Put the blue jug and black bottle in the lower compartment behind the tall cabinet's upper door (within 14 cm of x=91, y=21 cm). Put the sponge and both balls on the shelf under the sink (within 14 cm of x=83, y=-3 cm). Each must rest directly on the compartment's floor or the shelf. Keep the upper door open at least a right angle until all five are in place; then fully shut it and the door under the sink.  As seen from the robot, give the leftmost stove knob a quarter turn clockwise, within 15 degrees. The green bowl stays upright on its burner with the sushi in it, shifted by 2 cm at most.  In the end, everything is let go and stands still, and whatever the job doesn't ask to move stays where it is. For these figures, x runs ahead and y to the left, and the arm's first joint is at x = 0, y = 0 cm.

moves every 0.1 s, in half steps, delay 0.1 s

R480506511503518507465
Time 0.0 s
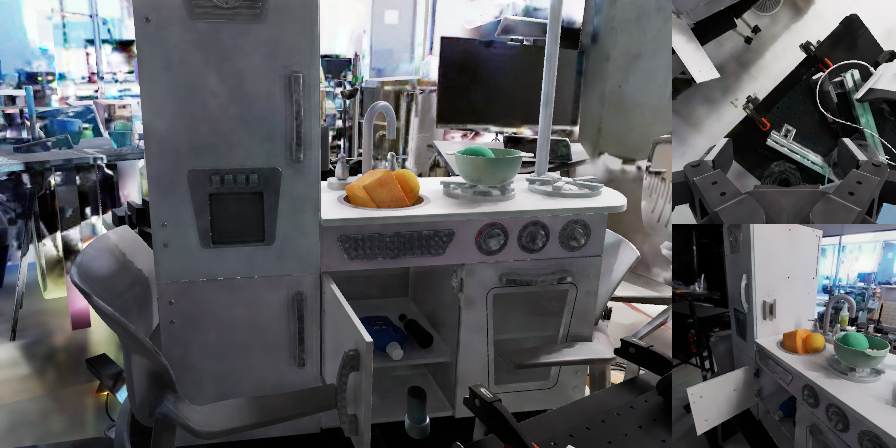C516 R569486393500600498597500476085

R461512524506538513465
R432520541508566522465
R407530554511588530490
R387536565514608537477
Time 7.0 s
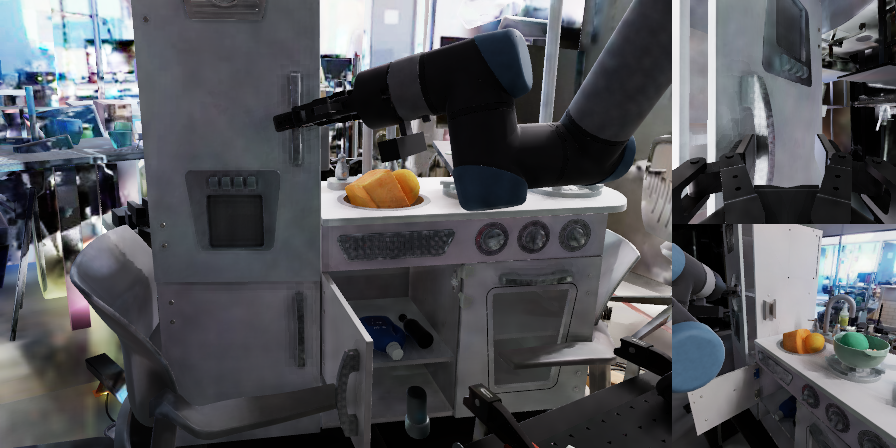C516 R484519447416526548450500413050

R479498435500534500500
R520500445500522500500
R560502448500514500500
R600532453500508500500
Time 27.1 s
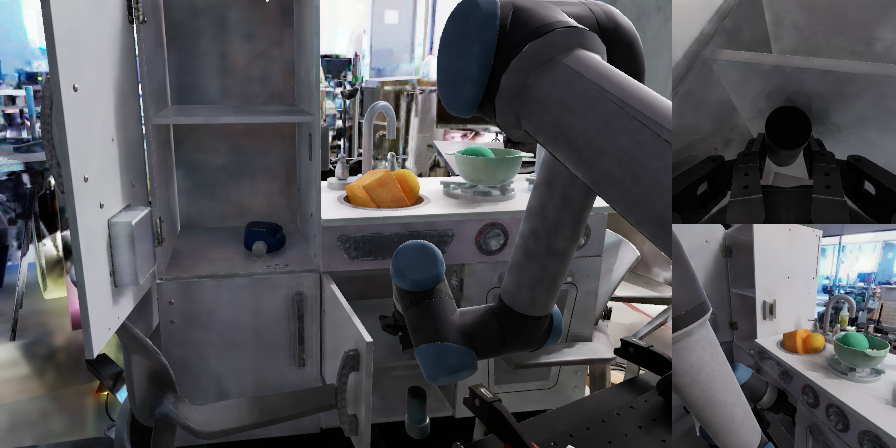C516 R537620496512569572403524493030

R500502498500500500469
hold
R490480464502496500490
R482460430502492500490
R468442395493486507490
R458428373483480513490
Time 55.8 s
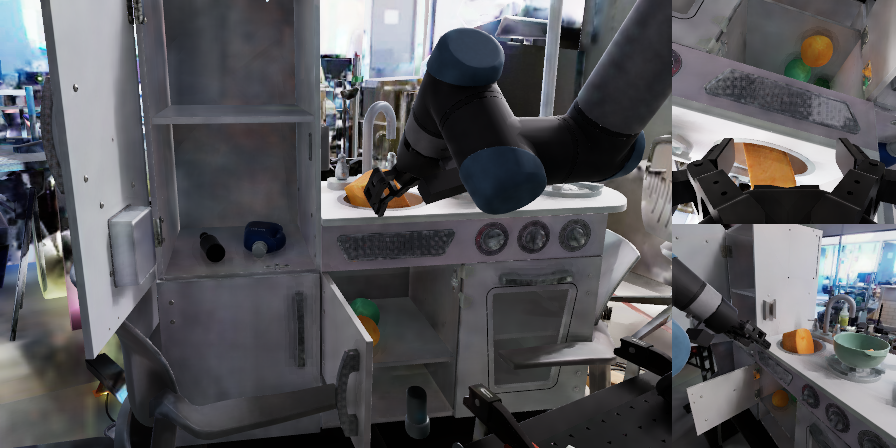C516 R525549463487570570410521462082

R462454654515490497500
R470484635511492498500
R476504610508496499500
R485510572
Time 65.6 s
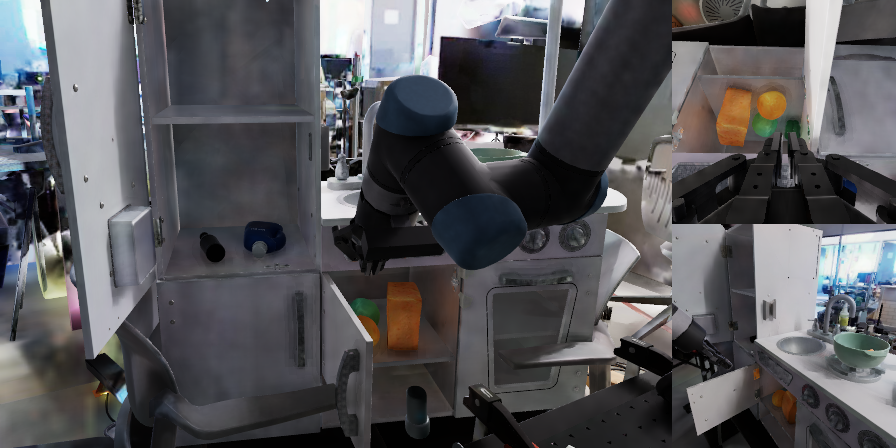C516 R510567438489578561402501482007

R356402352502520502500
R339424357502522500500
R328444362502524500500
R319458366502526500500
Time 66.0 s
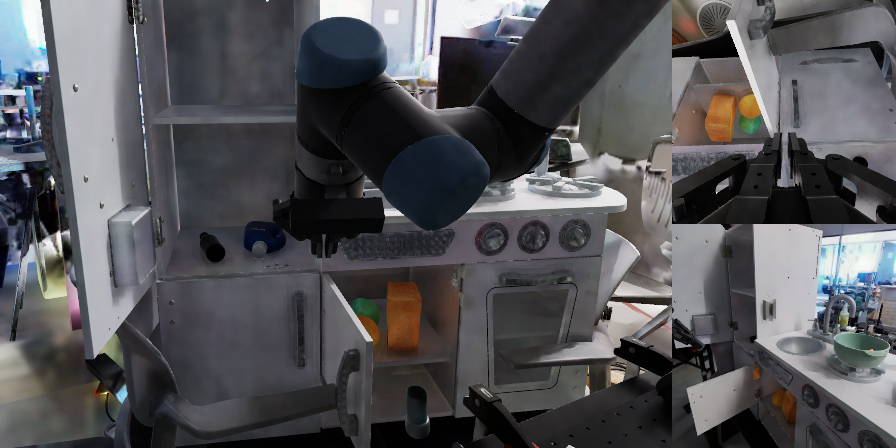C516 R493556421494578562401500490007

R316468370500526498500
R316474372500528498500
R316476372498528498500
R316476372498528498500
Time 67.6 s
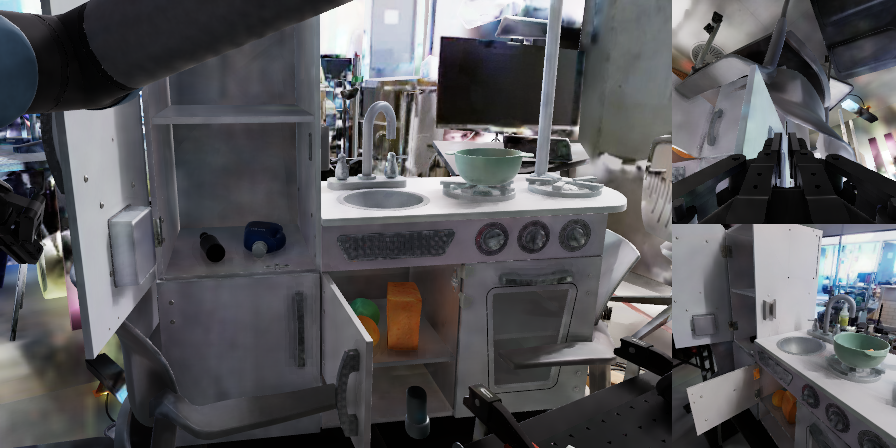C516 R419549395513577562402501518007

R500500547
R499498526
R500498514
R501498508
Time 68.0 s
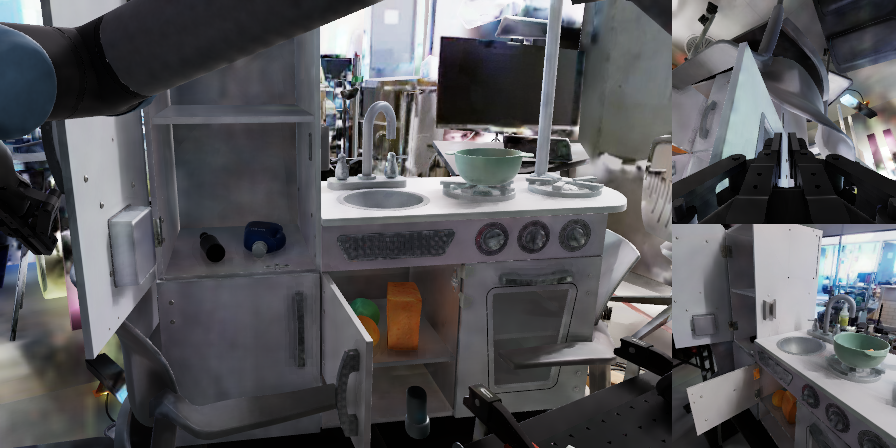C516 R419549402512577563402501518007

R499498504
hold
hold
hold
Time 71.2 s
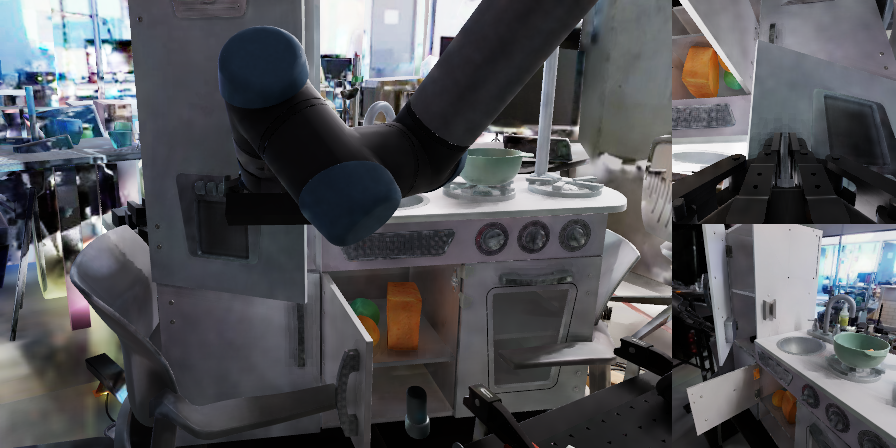C516 R482548435496563578400500494007

R537500602508488501500
R528502594506488501500
R519500585506490501500
R513500575506492501500
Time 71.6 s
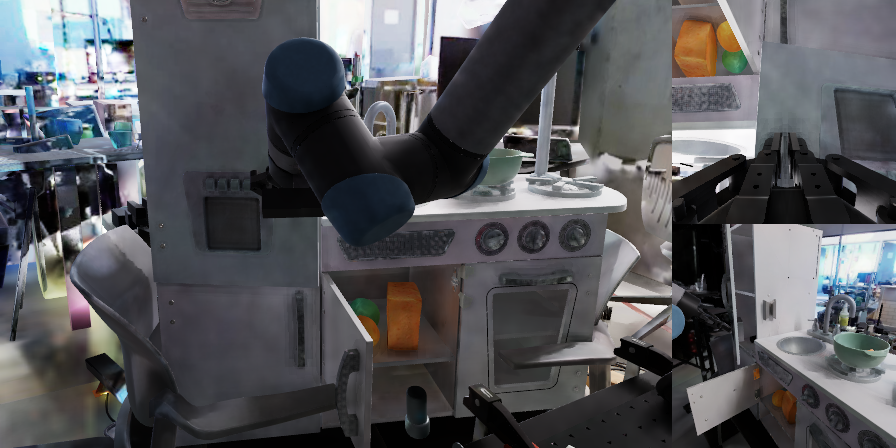C516 R487548448492561579401500489007

R508500568506492501500
R505498562506494501500
R504498556504494501500
R503498551504494501500
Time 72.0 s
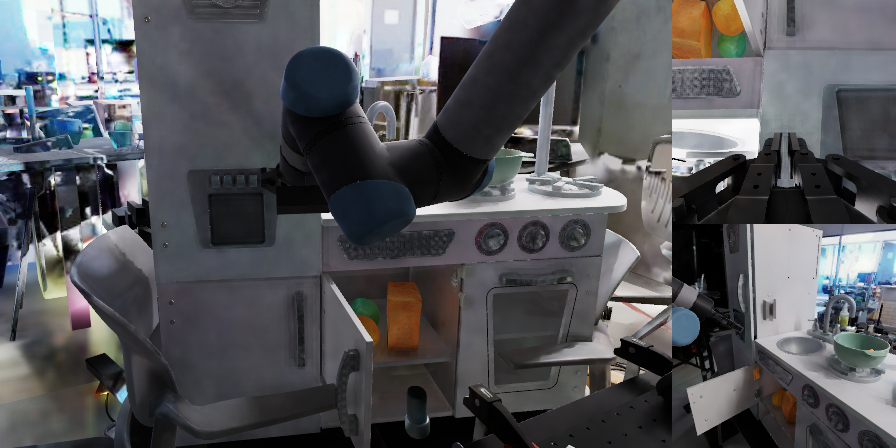C516 R488548456489559580401501486007

R502498537
R502500525
R500500514
R499500508
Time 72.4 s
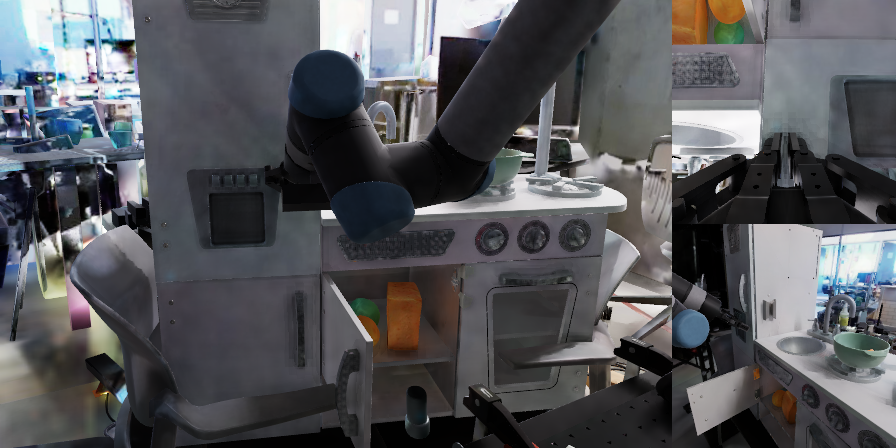C516 R489548461488558581401501484007

R499498504
hold
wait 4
R504518466490500498500
R508538434480500496500
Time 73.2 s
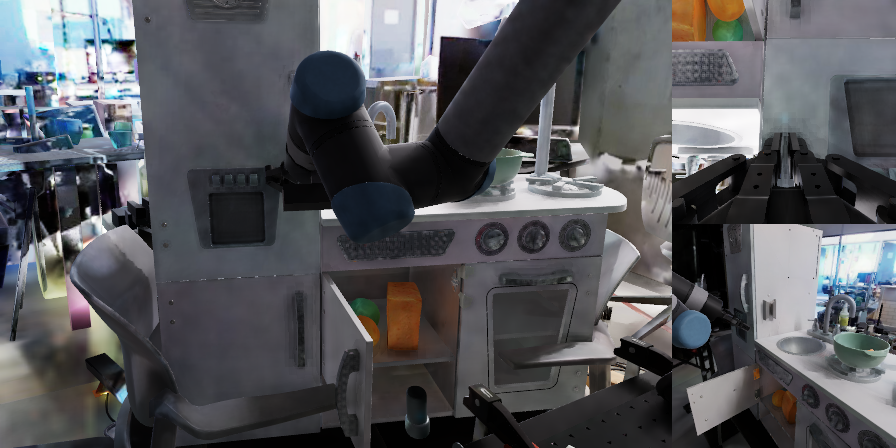C516 R488548462487558581401500484007

R514562389465502494500
R516582353455502492500
R518594329447502491500
R521602317443500492500
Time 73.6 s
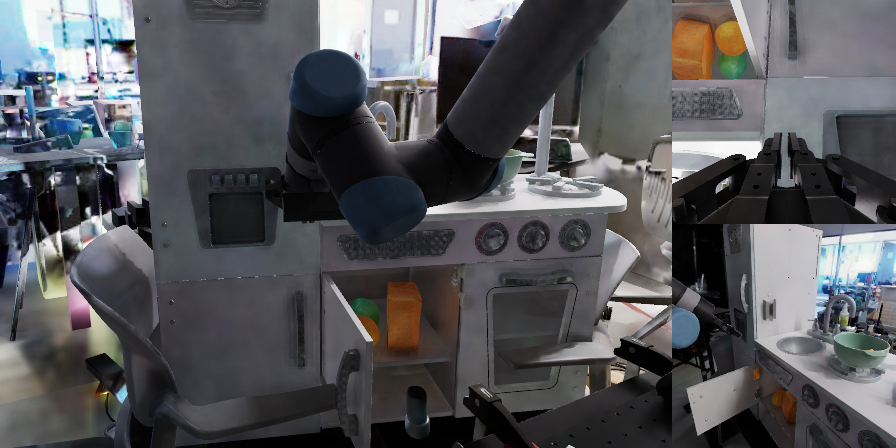C516 R490555451489567573401501484007

R523622346452500494500
R526638377464500496500
R526648421480500496500
R528652458492500499500
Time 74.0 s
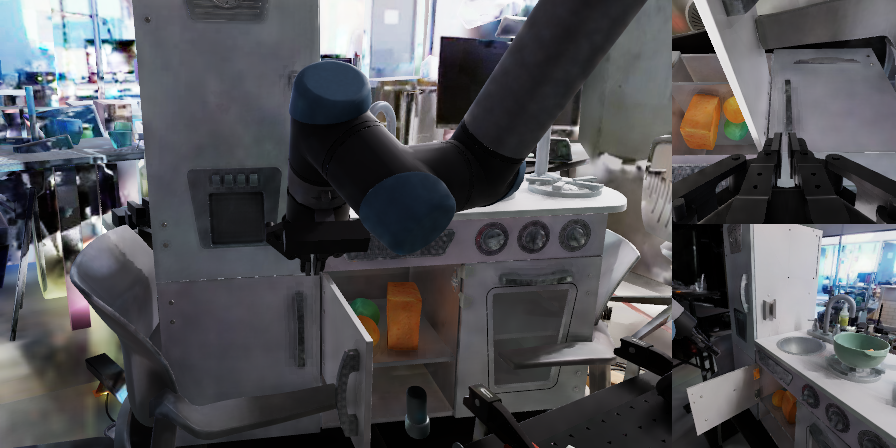C516 R492569433491581558401500484007

R522628480
R518602491
R513568494
R509542496
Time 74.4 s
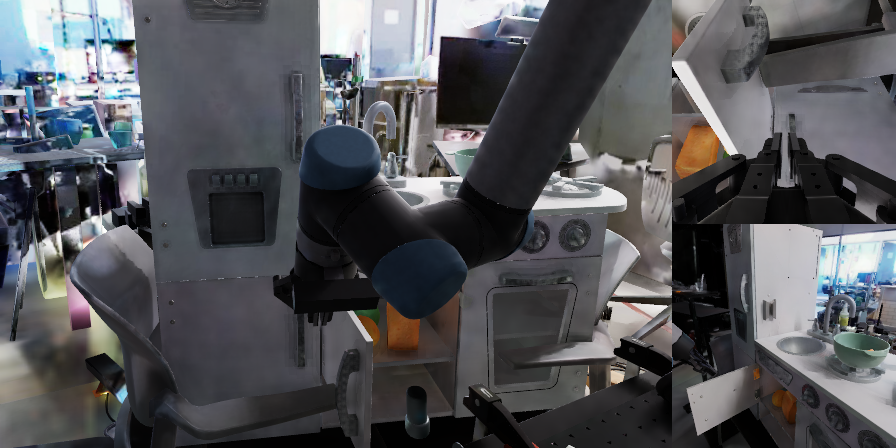C516 R494584430491582557401500484007

R507524495
R505514495
R503508496
R503504496
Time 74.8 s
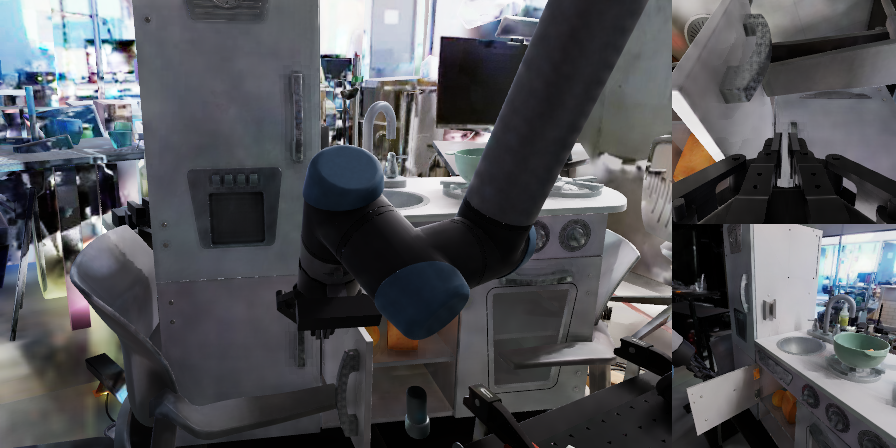C516 R495588429491582557401500484007

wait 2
R500496500
R498496502
R498496502
R498494502
R498494502
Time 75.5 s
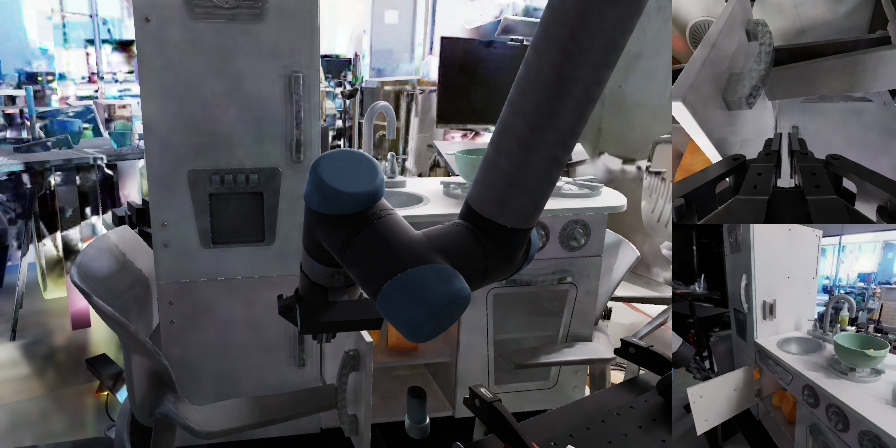C516 R496589429491582556401500484007

R498494502
R498496502
R498496502
hold
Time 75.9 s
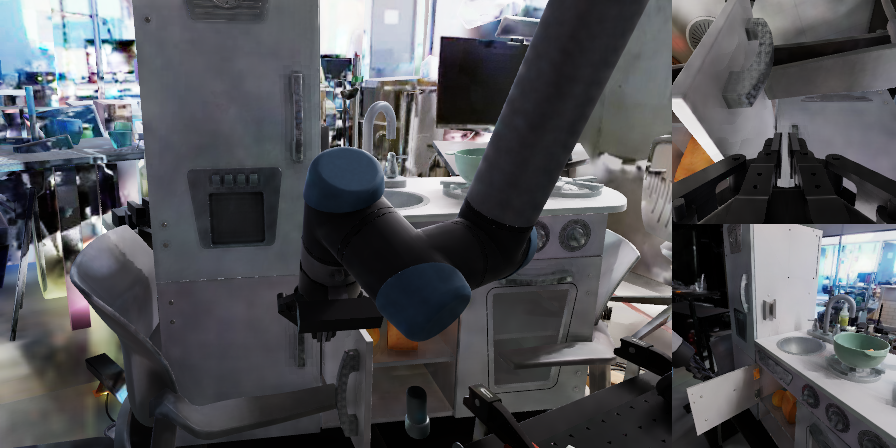C516 R495589429491582556401500484007

hold
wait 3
R527502507
R552502513
R570502519
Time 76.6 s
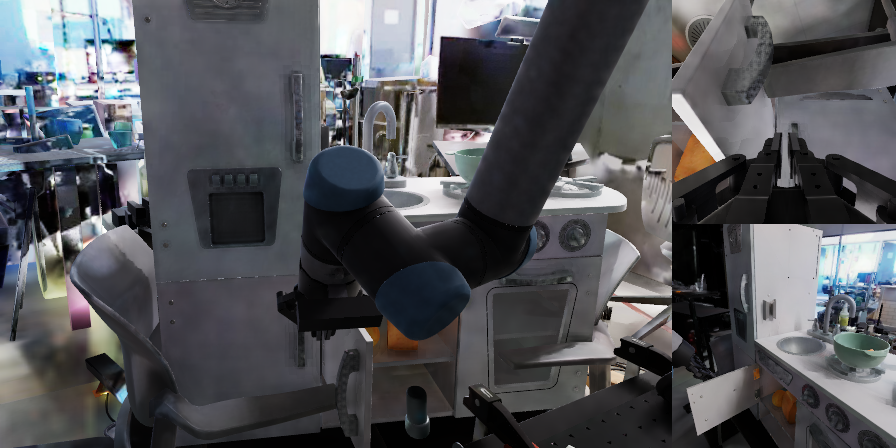C516 R496588429491582557401500484007

R578502520
R595502527
R606502531
R614502543
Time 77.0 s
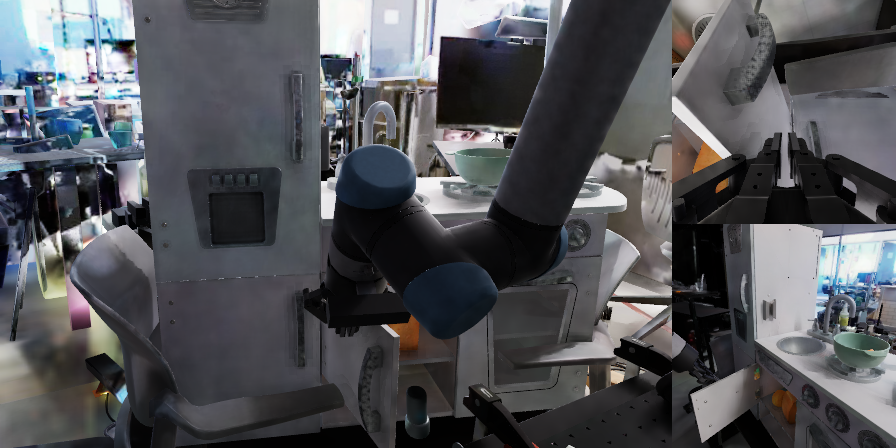C516 R505588432491582557401500484007

R617502551
R612502565
R607502574
R597502584
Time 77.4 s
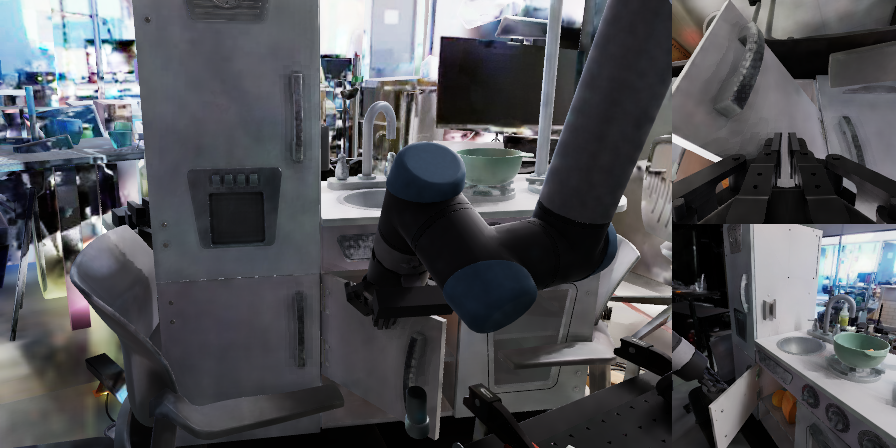C516 R518588438491582557401500484007

R589502593
R577502603
R568504610
R552506607
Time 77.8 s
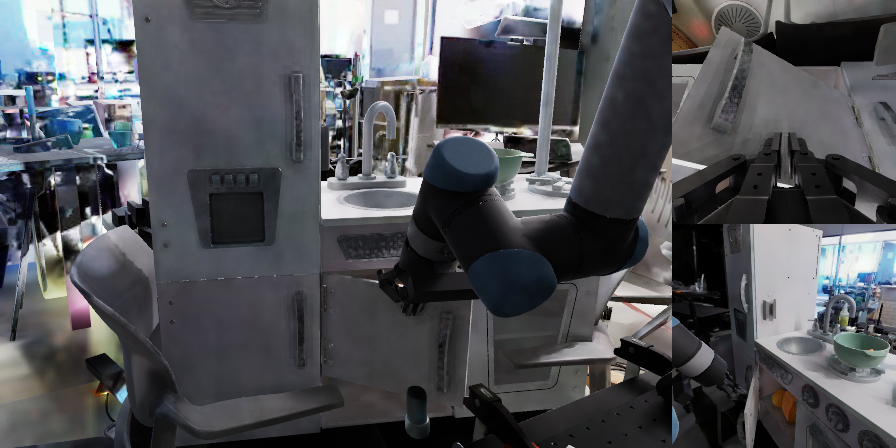C516 R529588450491582557401500484007

R539506600
R527508588
R518508578
R511508565
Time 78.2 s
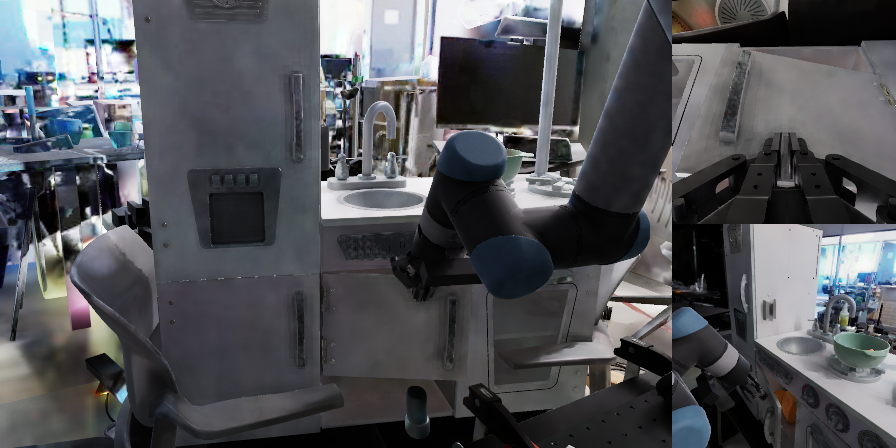C516 R534587462491582557401500484007

R509508554
R505508538
R504508523
R501510514
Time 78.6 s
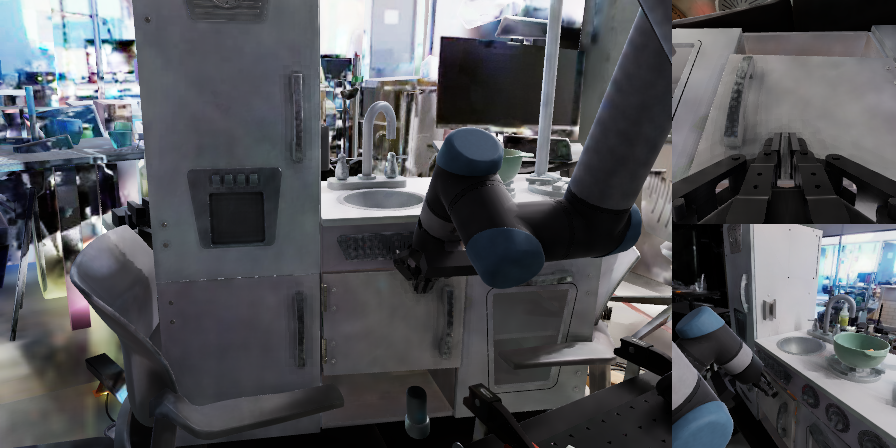C516 R535587469491582557401500484007

R502510511
R501508504
R502508502
R500500500
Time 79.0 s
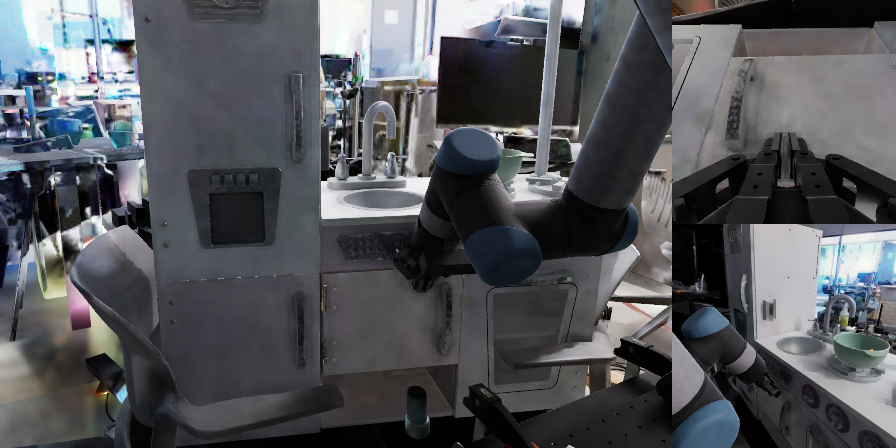C516 R535588471491582557401500484007

hold
R500498498
R501498496
R500498486
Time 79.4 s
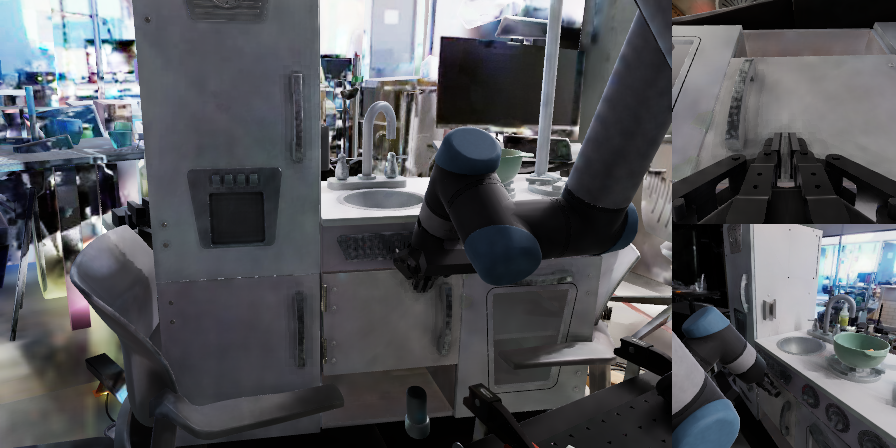C516 R535588471491582557401500484007

R500498486
R500498488
R500498490
R499498492
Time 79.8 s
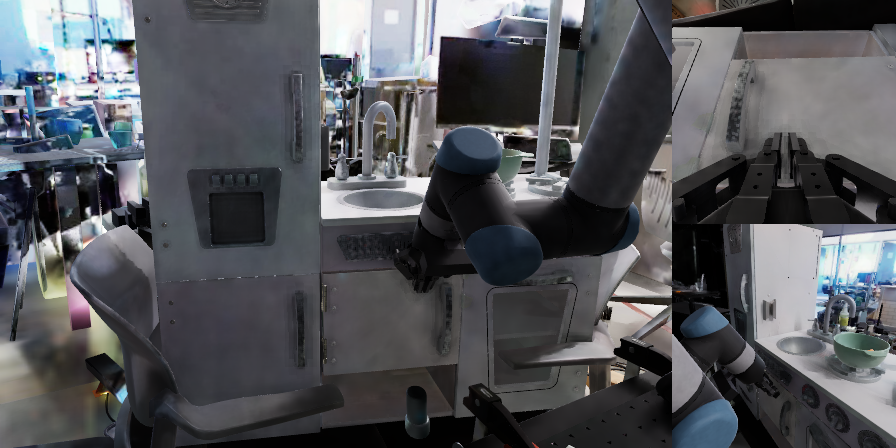C516 R535588470491582556401500484007

R501498494
R501498494
R501498494
R501498496
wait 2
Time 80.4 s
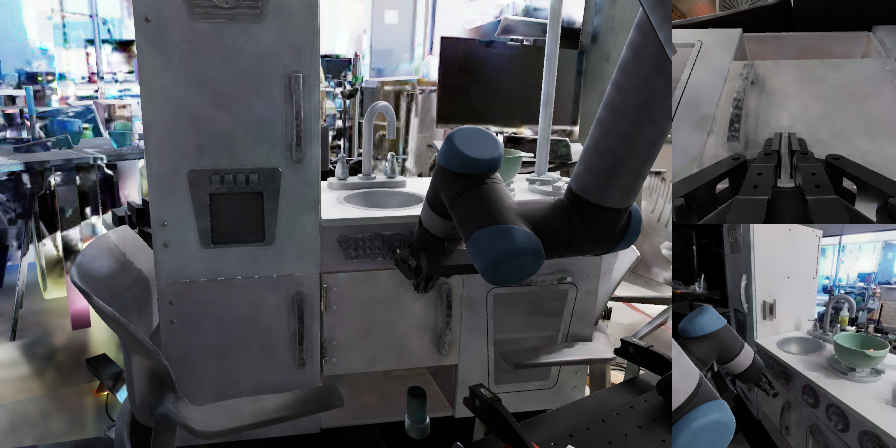C516 R535587469491582557401500484007

hold
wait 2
R497486471505494493527
R496468440511488486527
R523442427519476473527
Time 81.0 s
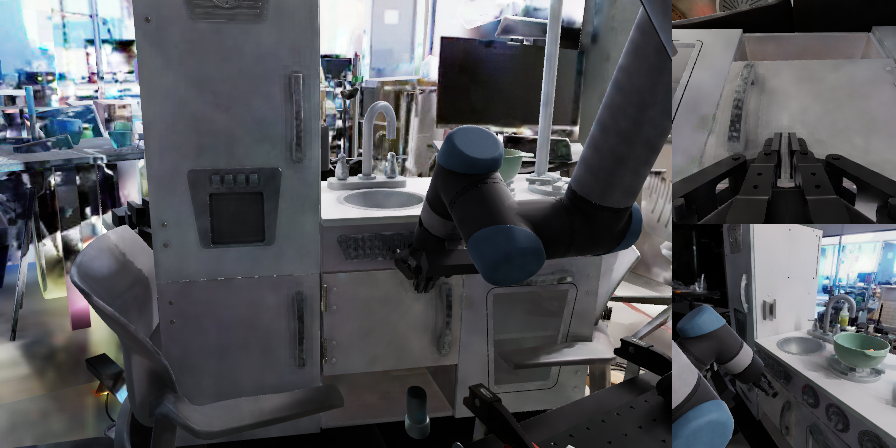C516 R535587468491582557401501484007

R552420424527468460527
R600406453535452439516
R640400480540442422500
R652406501539440418500
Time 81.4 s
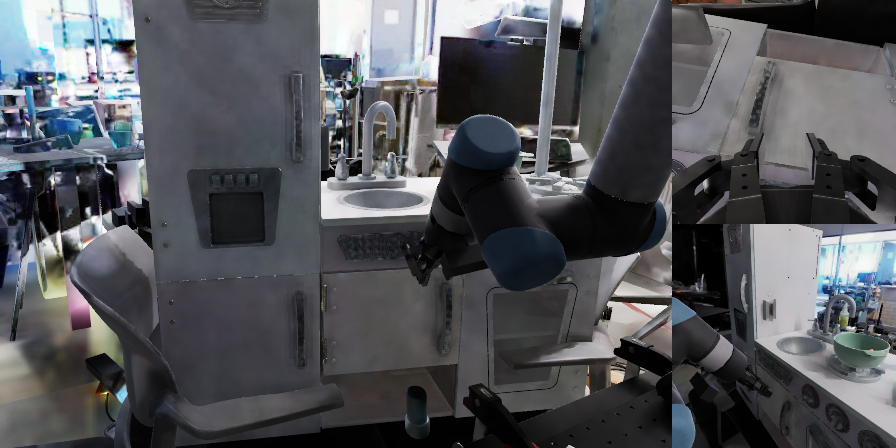C516 R540578460495576564406518472034

R652416515537442419500
R632434524531450430500
R615450529525456439500
R586472532516466456500
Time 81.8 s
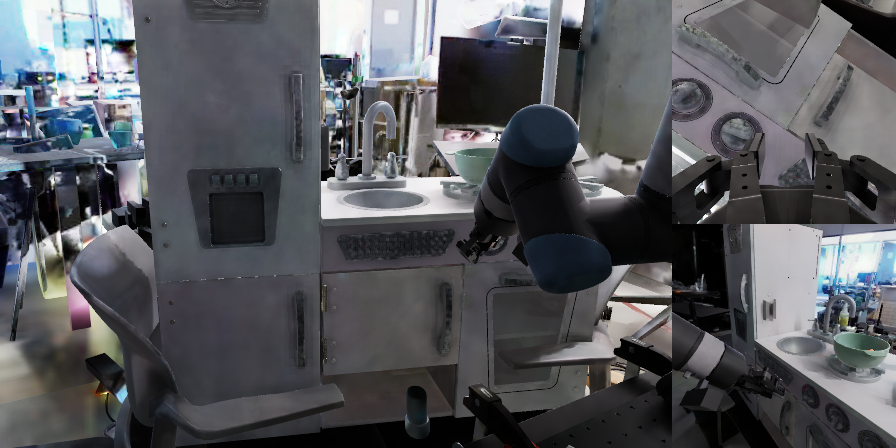C516 R558568461502566575426552457034

R561488533510474469500
R538498525505482481500
R523504516502490488500
R512506510501494494500
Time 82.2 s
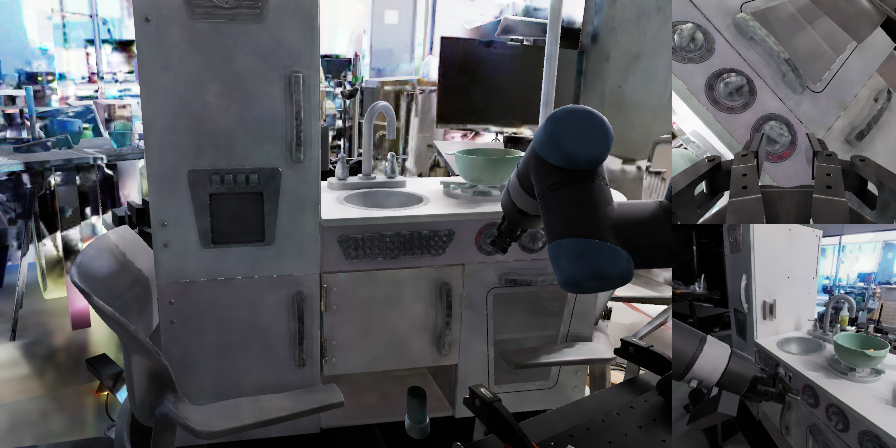C516 R566565465502561579441565452034

R507506507
R503506505
R501504504
R502504502
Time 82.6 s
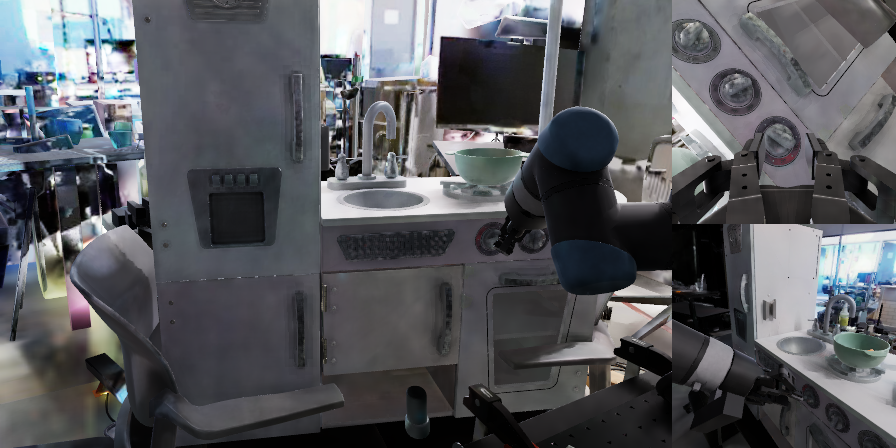C516 R567565466502560580443566451034

hold
hold
hold
hold
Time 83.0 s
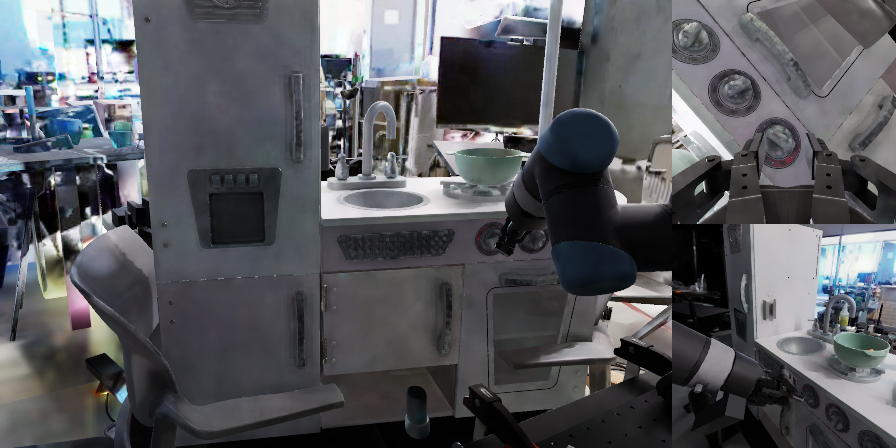C516 R567566466502561580443566451034

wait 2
R497512516
R496526534
R495530540
R497532542
R497524530
R498516520
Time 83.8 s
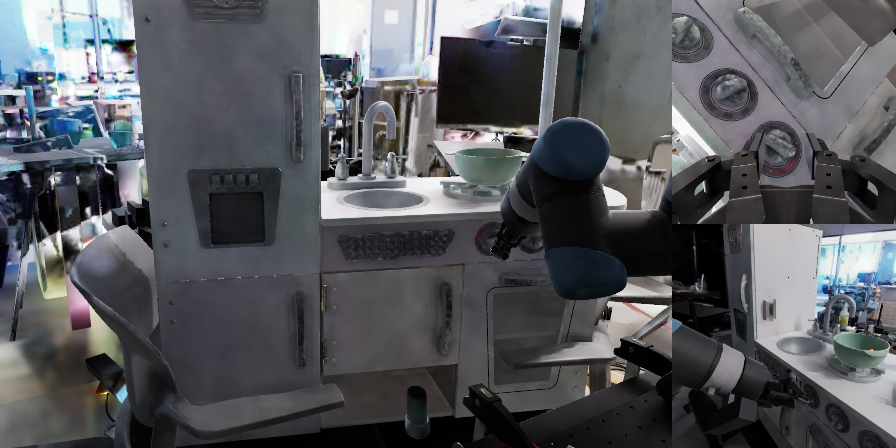C516 R567569470502561580443566451034

R500516512501512516500
R501518508500526533500
R497518506501538549500
R493520505500544559500
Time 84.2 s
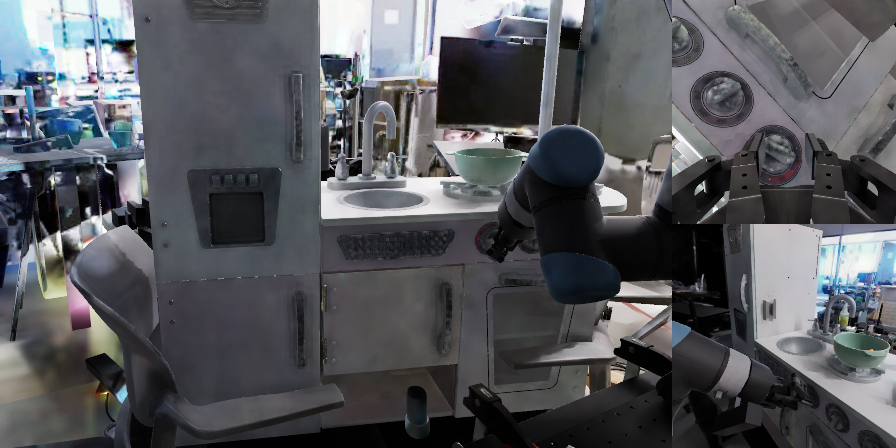C516 R567571472502561580437563454034

R491518504501546561500
R489516504501546561500
R487514504501546561500
R485512505502546559500
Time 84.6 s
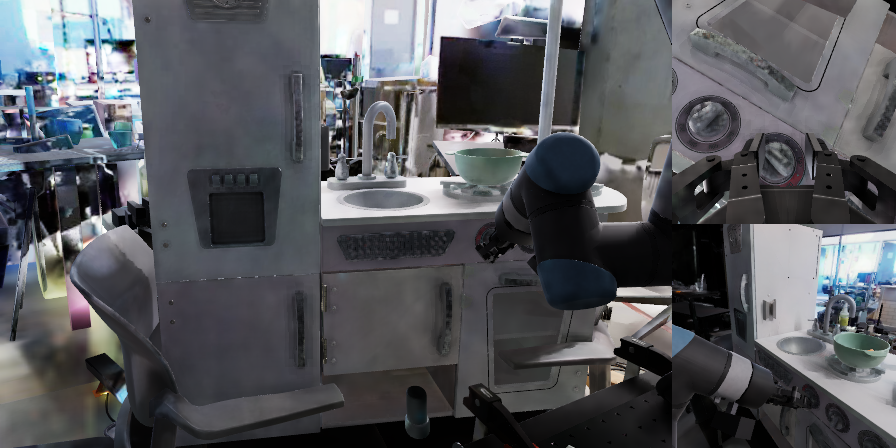C516 R566573473501561580416544468034

R483510505500542555500
R483508503501540551500
R483506503501532541500
R486504501500526535500
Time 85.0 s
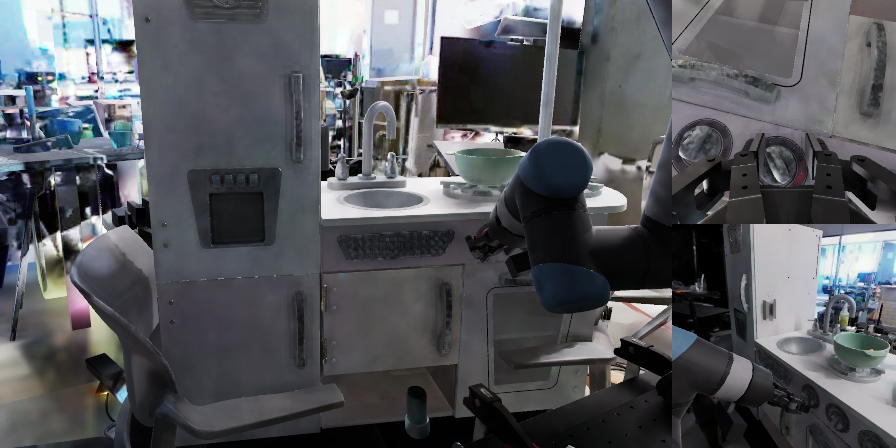C516 R564574473502560580404523484034

R490504500500518522500
R494502499500510514500
R496502499499506508500
hold
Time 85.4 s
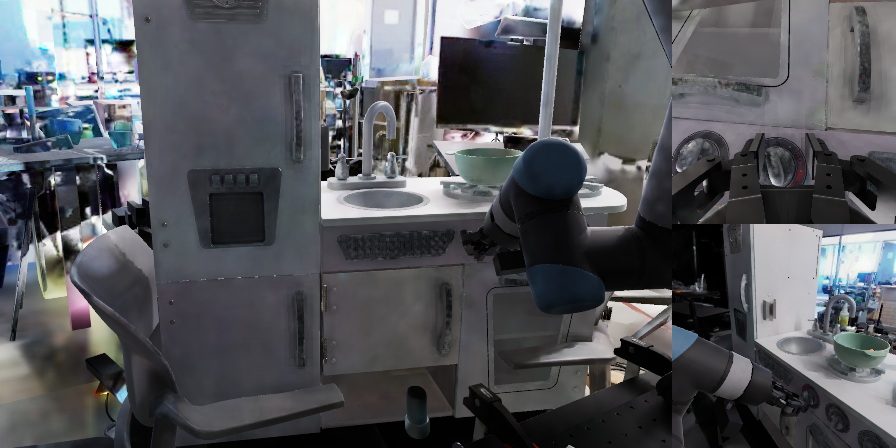C516 R563574474502560580401512493034

hold
hold
hold
hold
